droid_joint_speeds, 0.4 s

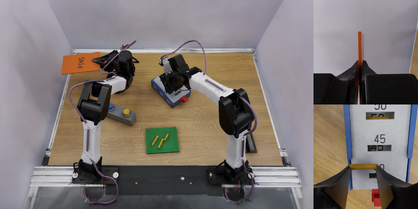R joints 31 115 91 -30 -4 -5, 419 -39 98, 47 37 -80, 61 -80 -2, 44. L joints -17 127 83 42 -75 88, 511 327 203, 53 85 -1, 0 0 -100, 4. Camera -172 17 979, 49 1 -87, 0 -100 -1

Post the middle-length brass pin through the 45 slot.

[-0.09, 0.11, -0.15, 0.30, 0.00, -0.01, 1.00, 0.00, 0.00, 0.00, 0.00, 0.00, 0.00, 1.00]
